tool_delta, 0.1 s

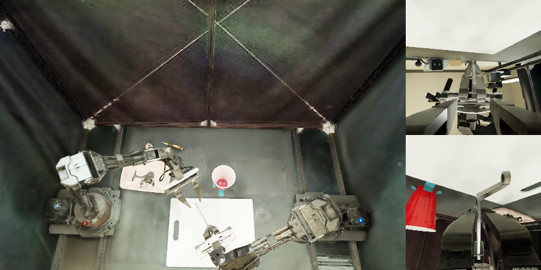R 25 1136 148, -20 77 60, -87 14 -47, 5. L -34 1075 238, 48 49 -72, 86 -12 49, 37. Camera 1239, 0 90 44, 100 0 0

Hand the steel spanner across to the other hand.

R500504497498498499495 L505498517501500498501
